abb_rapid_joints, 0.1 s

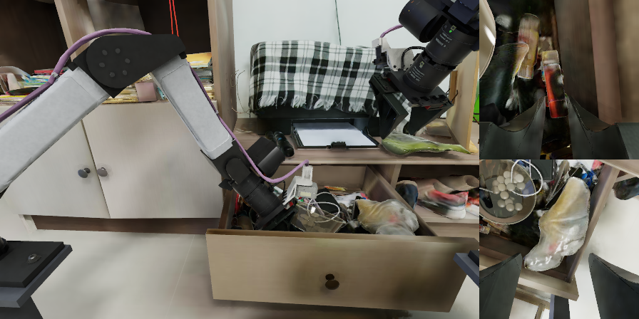R joints 22 71 51 -36 1 2, 269 -293 126, 52 19 -83, 33 -94 0, 69. L joints -58 145 82 7 35 22, 184 -68 -116, -25 -69 -68, -96 12 24, 23. Camera -244 -9 289, 91 8 -41, 7 -100 -4
T_ROB_R: MoveAbsJ [22.2,70.8,50.6,-36.1,1.4,2.3], vmax, fine, tool0;
T_ROB_R: g_MoveTo 69.4;
T_ROB_L: MoveAbsJ [-58.5,145.3,81.8,7.2,34.8,21.8], vmax, fine, tool0;
T_ROB_L: g_MoveTo 23.5;

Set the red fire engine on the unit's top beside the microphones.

T_ROB_R: g_MoveTo 69.9;
T_ROB_L: MoveAbsJ [-58.1,129.2,73.1,8.3,28.5,14.5], vmax, fine, tool0;
T_ROB_L: g_MoveTo 0.0;
